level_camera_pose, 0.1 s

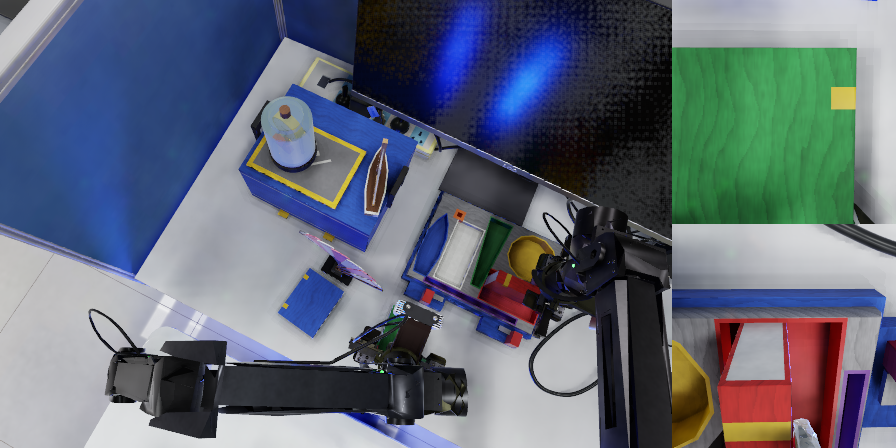R 331 751 97, -1 100 -1, -44 -2 -90, 22. L 108 808 4, 13 94 32, 92 0 -38, 70. Camera 828, 0 96 28, 100 0 0
R583688274499600499456498410022 L527702251513594532592500462070

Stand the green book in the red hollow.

R584689276500600499455499411011 L527699251514594531592499460059
